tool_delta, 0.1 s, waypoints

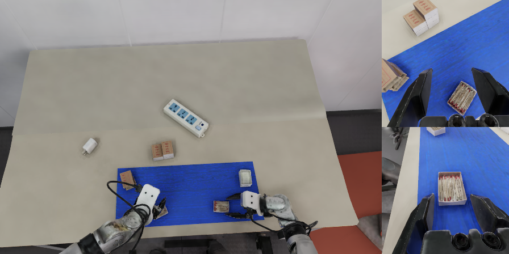R 134 1005 198, -88 47 6, 7 1 100, 46. L -98 935 219, 30 68 67, 89 5 -45, 50. Camera 1020, 1 90 44, 100 -1 0

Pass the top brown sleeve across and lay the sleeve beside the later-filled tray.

R500500500500500500502 L489456497529503472501
